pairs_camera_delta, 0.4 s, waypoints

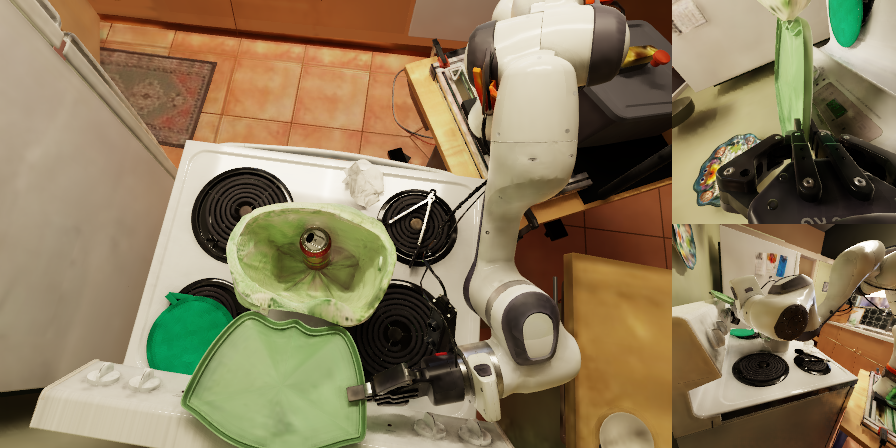R 31 267 665, -98 17 -2, 9 62 78, 11. Camera 961, 0 -30 -95

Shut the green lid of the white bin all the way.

position x=+4 y=-40 z=-33 rotation rx=-22.0 ry=-3.8 rz=+1.6 grip=-11
